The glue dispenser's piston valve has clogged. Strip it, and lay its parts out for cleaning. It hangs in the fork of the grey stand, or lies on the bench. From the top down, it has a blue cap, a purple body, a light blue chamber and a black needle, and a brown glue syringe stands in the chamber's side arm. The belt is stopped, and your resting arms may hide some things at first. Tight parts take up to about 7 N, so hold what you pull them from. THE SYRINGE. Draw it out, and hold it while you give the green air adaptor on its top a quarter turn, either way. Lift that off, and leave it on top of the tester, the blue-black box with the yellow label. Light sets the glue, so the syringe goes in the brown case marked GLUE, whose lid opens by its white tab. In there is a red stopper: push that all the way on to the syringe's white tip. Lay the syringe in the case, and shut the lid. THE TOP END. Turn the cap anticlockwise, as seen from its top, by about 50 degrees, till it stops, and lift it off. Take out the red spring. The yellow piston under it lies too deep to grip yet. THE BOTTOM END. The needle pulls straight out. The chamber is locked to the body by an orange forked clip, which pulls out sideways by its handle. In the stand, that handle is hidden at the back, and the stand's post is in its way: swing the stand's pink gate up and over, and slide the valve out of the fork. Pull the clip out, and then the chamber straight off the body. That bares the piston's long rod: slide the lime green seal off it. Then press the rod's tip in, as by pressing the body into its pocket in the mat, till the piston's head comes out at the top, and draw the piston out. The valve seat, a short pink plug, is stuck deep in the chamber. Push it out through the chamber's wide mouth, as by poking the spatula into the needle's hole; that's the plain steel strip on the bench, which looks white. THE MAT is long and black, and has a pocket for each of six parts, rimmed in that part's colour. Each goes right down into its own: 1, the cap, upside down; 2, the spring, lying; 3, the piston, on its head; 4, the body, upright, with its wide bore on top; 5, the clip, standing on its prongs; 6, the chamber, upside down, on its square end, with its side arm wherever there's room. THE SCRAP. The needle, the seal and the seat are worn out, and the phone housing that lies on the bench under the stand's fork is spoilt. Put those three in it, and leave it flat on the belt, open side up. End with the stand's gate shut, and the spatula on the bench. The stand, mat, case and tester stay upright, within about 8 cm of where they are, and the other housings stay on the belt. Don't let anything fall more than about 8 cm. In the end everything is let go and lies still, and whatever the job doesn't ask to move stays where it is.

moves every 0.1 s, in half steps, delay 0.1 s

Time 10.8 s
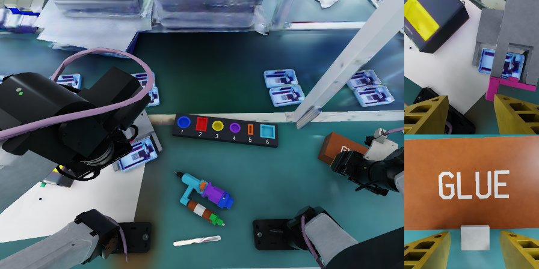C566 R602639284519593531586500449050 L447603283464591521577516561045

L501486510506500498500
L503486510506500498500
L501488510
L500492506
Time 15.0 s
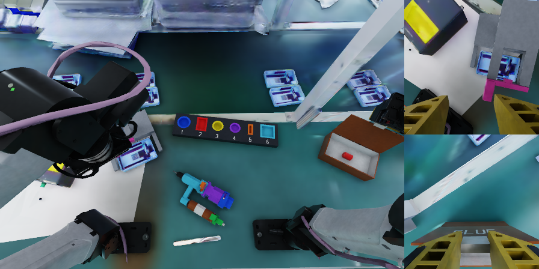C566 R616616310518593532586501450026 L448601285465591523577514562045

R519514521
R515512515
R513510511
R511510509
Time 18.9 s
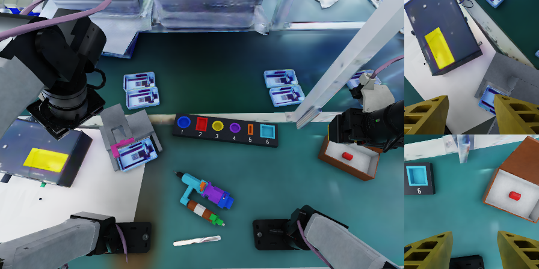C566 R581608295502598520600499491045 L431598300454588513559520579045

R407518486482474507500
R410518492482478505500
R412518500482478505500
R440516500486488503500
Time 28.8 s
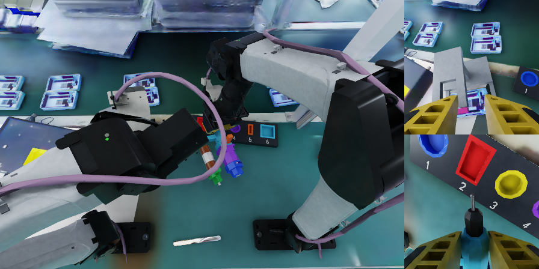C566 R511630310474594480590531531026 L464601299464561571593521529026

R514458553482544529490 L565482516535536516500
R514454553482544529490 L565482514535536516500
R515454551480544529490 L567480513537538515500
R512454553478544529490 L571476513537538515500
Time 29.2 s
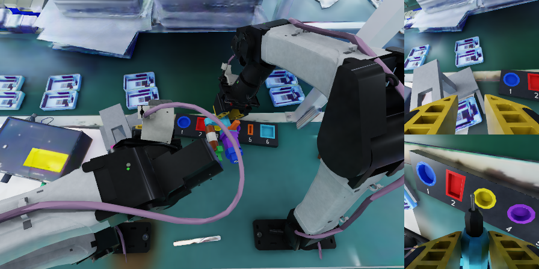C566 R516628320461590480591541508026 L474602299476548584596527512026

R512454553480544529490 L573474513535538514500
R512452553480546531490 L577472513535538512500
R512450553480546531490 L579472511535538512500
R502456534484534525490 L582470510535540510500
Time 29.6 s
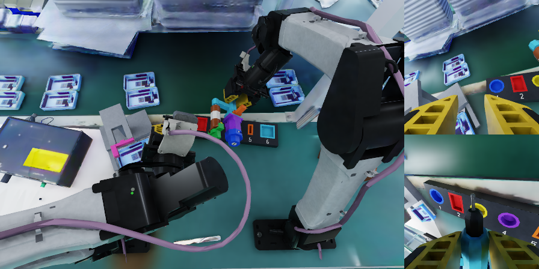C566 R522626330450585483586548484026 L483603299492535593593537494026

R489462517489520521490 L584464510534540508500
R480466501493510518490 L564460508528528502500
R476466496495506516490 L564460508524528500500
R480468499497504514490 L564466504522528499500
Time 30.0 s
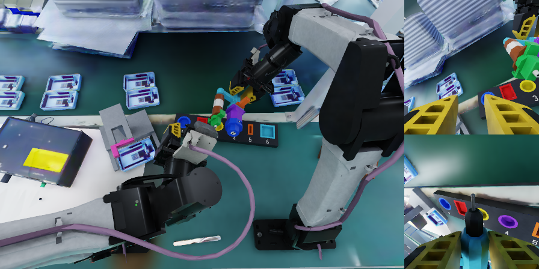C566 R524624334445582485582550473026 L492603300506523597587546484026

R480468501499504514490 L562476502520530501500
R482472501499502512490 L552478500514526497500
R486480501501502508490 L548474501514524495500
R492486499 L544474501513522493500
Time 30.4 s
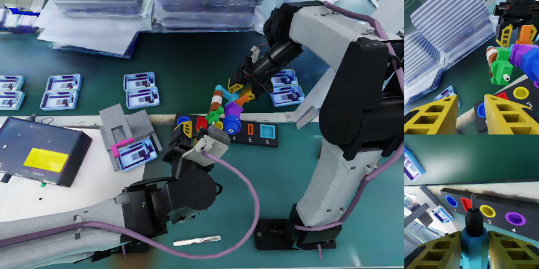C566 R522622334440579485579554470026 L498602301516516597583552478026

R496490500 L542480501512520495500
R500492500 L540482499510520497500
R502494500 L538482499512520497500
R502494500 L536482500512520495500
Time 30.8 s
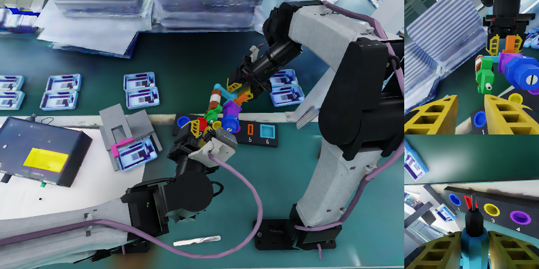C566 R522621334439578484578555470026 L502601301522513597580555474026

R502494500 L530484500508516495500
R502494500 L524482500507512492500
R502494500 L518480501505510490500
L516482501505508490500
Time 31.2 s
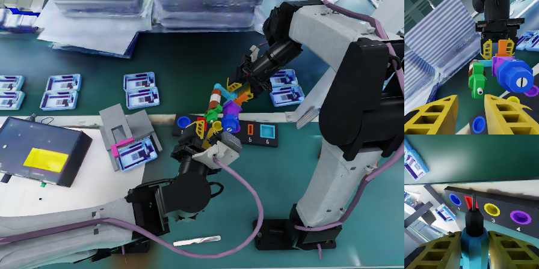C566 R522621334439578485578555470026 L504602301526511596577557472026

L514484501505506490500
L512484501503506490500
R502504500 L510488501503504492500
R502504500 L506492502502502494500
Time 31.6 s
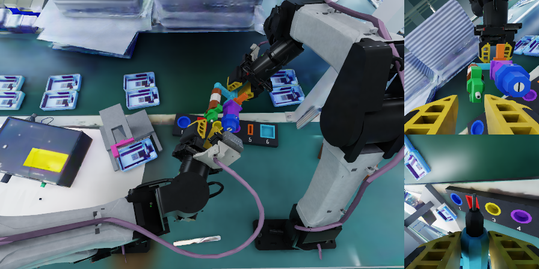C566 R522620334439578485578555470026 L505600301529509595578555471026

R502504500 L504494502
R502504500
R502504500
R502504500
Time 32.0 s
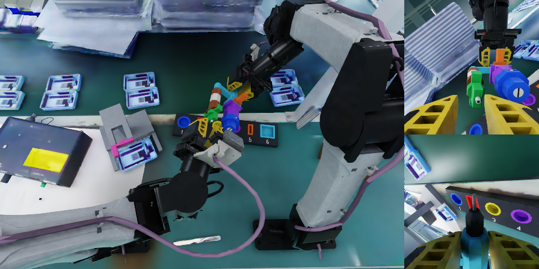C566 R522620334439578485578555470026 L506599301530508595579554471026

R502504500
R502504500
R500504500
R500504500
R500504500
R500504500
R500504498
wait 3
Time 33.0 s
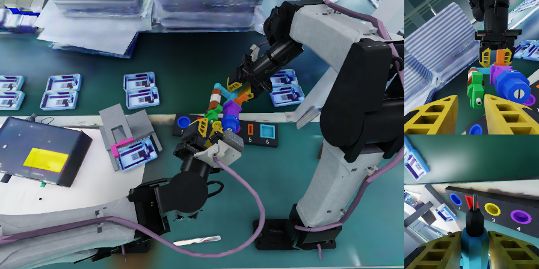C566 R522621334439578485578555470026 L506599301530508595579554471026

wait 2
L502512502508504507500
L502522506517510509500
L503526512519510509500
L505510514520512505500
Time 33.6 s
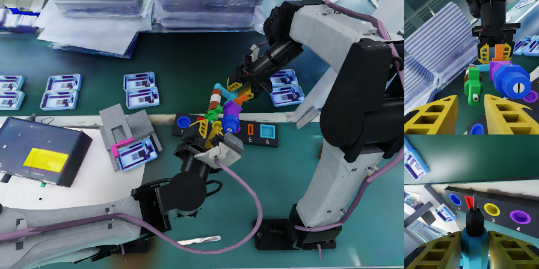C566 R522621334440578485578555471026 L505606302530508595573562472026

L511480511518512493500
L511470509515510489500
L509476509511508491500
L509484511507506492500
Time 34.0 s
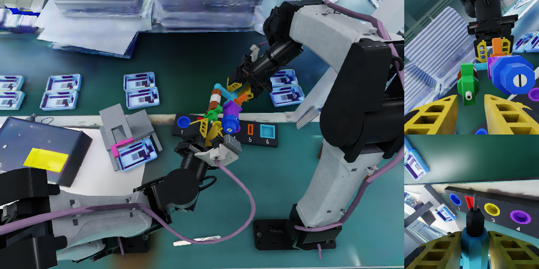C566 R522621334440578485578555471026 L506606305533503594572564473026

L509490513504504494500
L511492513504504494500
L511488509504504494500
L512482505505506492500
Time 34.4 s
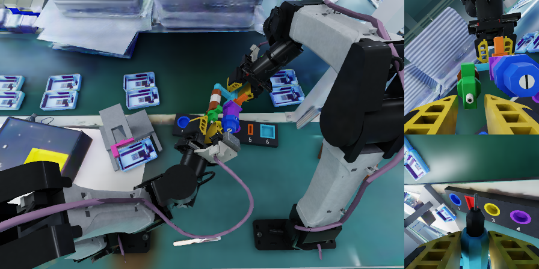C566 R522621334440578485578555471026 L506607307533502594572565474026

L512478501505506490500
L510478501505504490500
L510480501505504492500
L508482501503502492500
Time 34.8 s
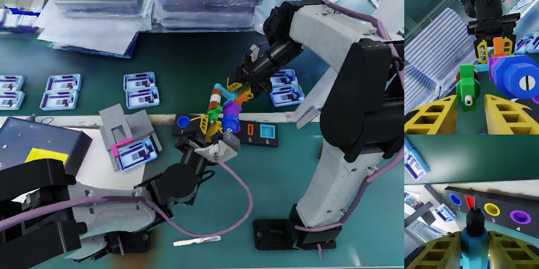C566 R522621334440578485578555471026 L506607307534501594572564473026

L508484501502502494500
L504490500
L502492500
L500496500
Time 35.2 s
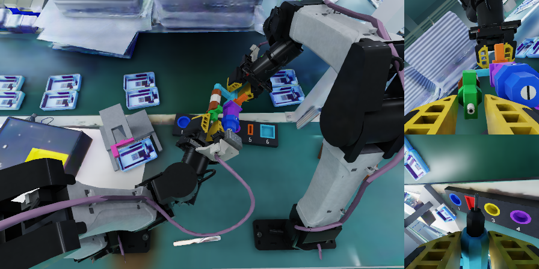C566 R522621334440578485578555471026 L507605307535500594573563473026

L500496500
hold
hold
hold
hold
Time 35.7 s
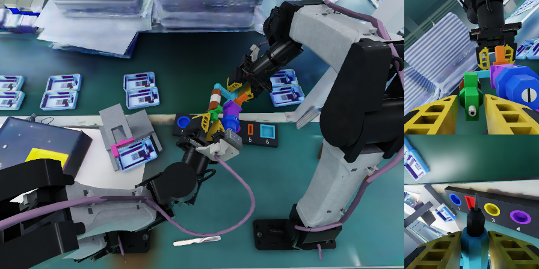C566 R522621334440578485578555471026 L507604307535499594573562473026

hold
hold
L500502500500500500474
L500504500500500500474
L500504500500500500489
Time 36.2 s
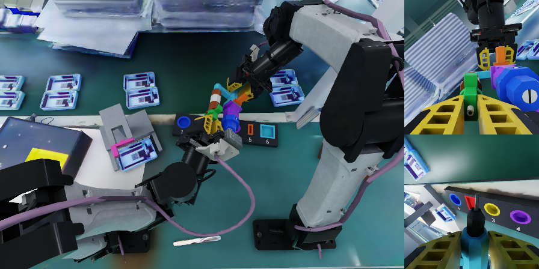C566 R522621334440578485578555471026 L507604307535499594574562473011

L500502500500500500489
L500504500500500500489
hold
hold
hold
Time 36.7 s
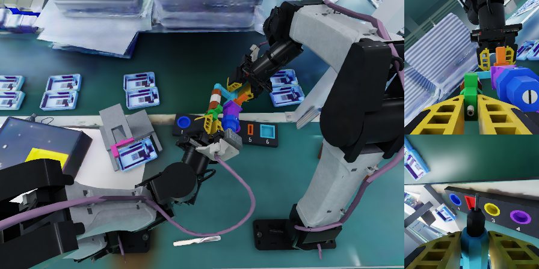C566 R522621334440578485578555471026 L507604307535499594574562473011

hold
hold
hold
hold
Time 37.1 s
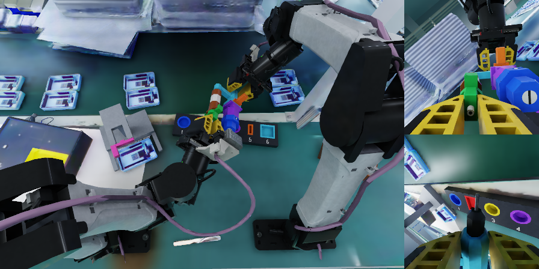C566 R522621334440578485578555470026 L507604307535498594574562474011

hold
L499498486496500502490
L498494472494502502490
L496494474494500502490
L494494470492500501490
R501500508 L492500471492498503490
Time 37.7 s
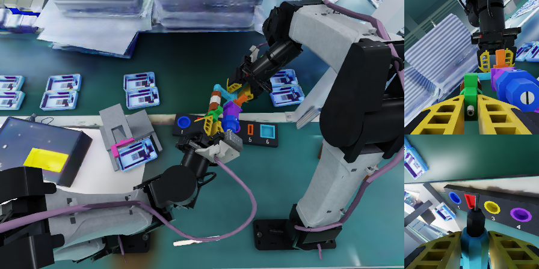C566 R522620333440578484578554470026 L507602305535500594574561472011

R502500506 L490498471492498503490
R502500504 L489502481494498504490
L487506485494496504490
L487508485494494504490
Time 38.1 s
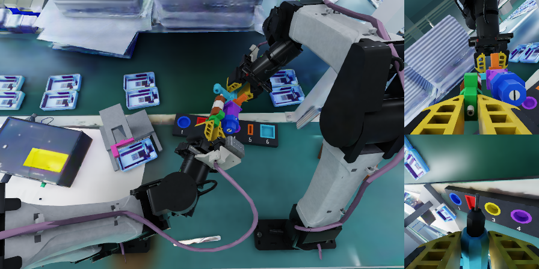C566 R521621333440578485578555471026 L508601301537502593574560470011

L487502479494496504490
L487498479496496502490
L485496483496494502490
L487502489496494502490
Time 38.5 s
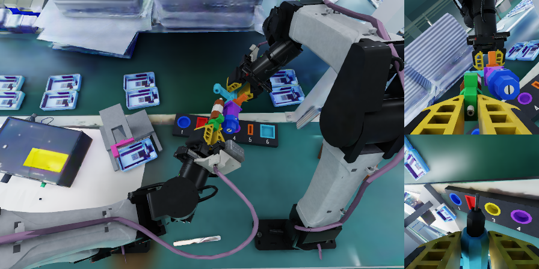C566 R521621333440578485578555471026 L507601299537504593574559468011

L488504495498494504490
L490502497
L492498497
L492498497
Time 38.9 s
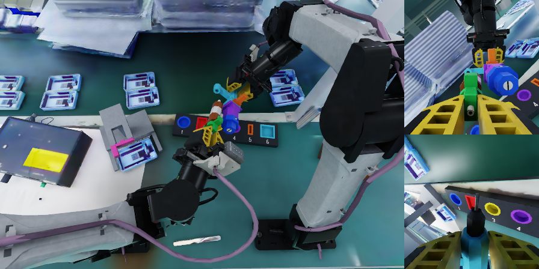C566 R521621333440578485578555471026 L507601298536505593574560468011

L494498498
L494496498
L496496498
L496498500
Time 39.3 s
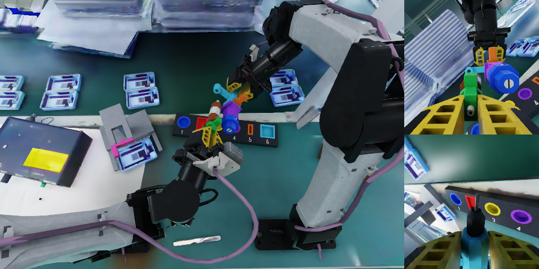C566 R521621333440578485578555471026 L506601298535506594574560469011

hold
hold
hold
R499506486498506494490 L473492508502496502490
R496512472497514488490 L445482518506492504490
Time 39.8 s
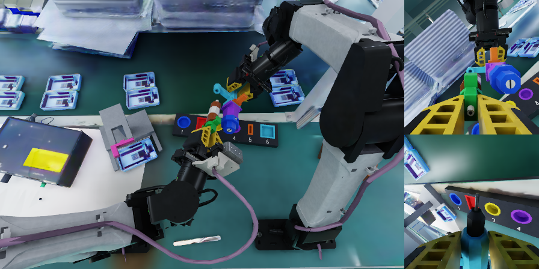C566 R521621333440578485578555471026 L506601298534505594574560470011

R497518460497520482490 L422474523510488507490
R494512468499516482490 L439482520507492509490
R496514476501518480490 L447488518507494515490
R501522478501522478490 L447490518507496518490
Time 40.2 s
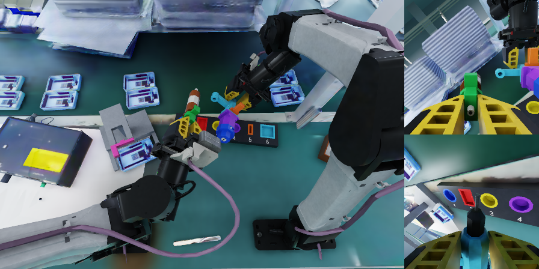C566 R520621327443581487579549464026 L494595301526500597578559479011

R504530466498526476490 L432488521507494518490
R504522476499522480490 L453492515505498516490
R503520480501522478490 L459494515505500518490
R505522480504524476490 L457498517505502522490
